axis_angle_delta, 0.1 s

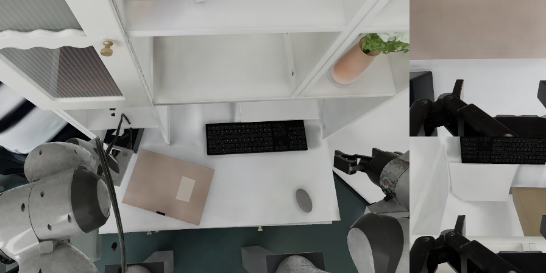R 347 -339 586, 46 -1 -89, -1 100 -1, 89. L 402 351 98, -9 -21 -97, -93 36 1, 89. Camera 221 53 1290, 26 -4 -97, -6 -100 2

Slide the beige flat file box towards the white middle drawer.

left position: 0.7 -0.5 0.3; rotation: -0.59 -0.17 0.79 1.7
